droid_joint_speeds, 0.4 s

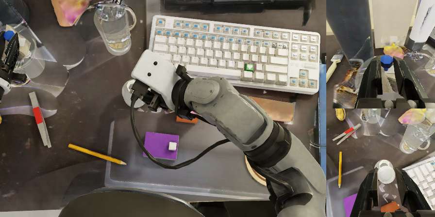R joints -53 -22 35 -15 34 68 20, 281 62 113, 24 70 -67, 94 -33 -1, 27. L joints -35 90 -82 2 -93 -47 9, 333 317 127, 98 0 -20, 0 -100 1, 19. Camera 100 0 729, 23 3 -97, 14 -99 0

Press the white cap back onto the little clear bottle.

[-0.09, 0.12, 0.08, 0.21, -0.07, -0.13, 0.03, 1.00, 0.00, 0.00, 0.00, 0.00, 0.00, 0.00, 0.00, 1.00]
